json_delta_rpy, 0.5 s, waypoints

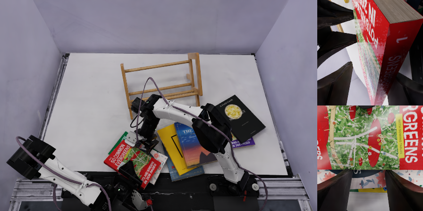R 153 77 59, -62 38 -68, 54 84 -2, 52. L 66 123 79, 72 -46 -52, -44 27 -86, 47. Camera -157 14 953, 51 -1 -86, -1 -100 0

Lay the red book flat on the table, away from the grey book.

{"right": {"position": {"x": -1.5, "y": 0.7, "z": 6.7}, "rotation": {"roll": 1.4, "pitch": 0.0, "yaw": 0.2}, "grip": 0.56}, "left": {"position": {"x": 7.2, "y": -6.2, "z": 25.5}, "rotation": {"roll": -0.5, "pitch": -1.6, "yaw": 0.1}, "grip": 0.36}}
